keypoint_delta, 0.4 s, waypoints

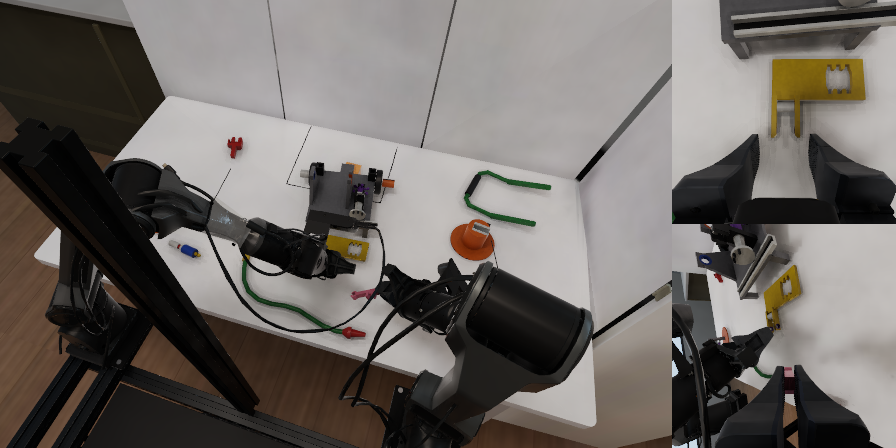R 91 702 342, -55 61 57, 52 79 -33, 9. L -36 756 431, 10 89 44, 97 1 -24, 45. Camera 799, 0 82 57, 100 0 0

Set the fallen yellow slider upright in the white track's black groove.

R500500500505507497495493503 L502523515508499497499502498
